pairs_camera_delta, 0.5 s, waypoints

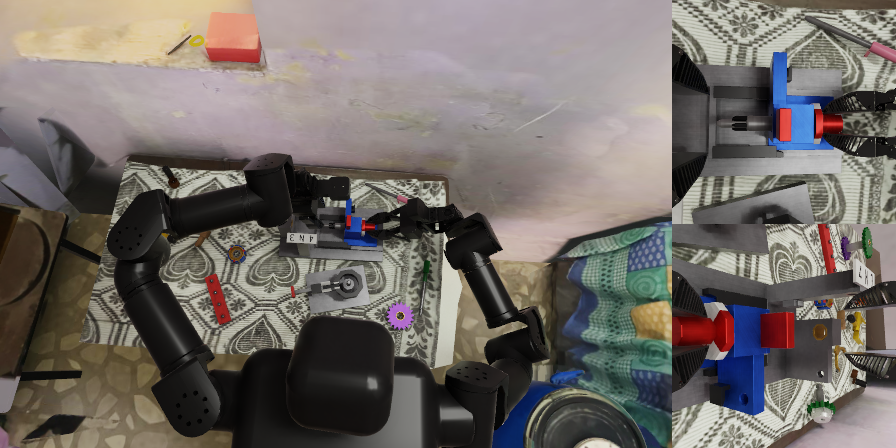R 102 11 1219, -87 12 48, 4 -95 32, 22. L -45 -23 1142, 25 31 92, -6 95 -31, 46. Camera 1243, 1 -32 -95

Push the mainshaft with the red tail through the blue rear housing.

R: position x=+7 y=+0 z=+0 rotation rx=-0.1 ry=+0.2 rz=+0.2 grip=-22 | L: position x=+0 y=+0 z=+0 grip=+1
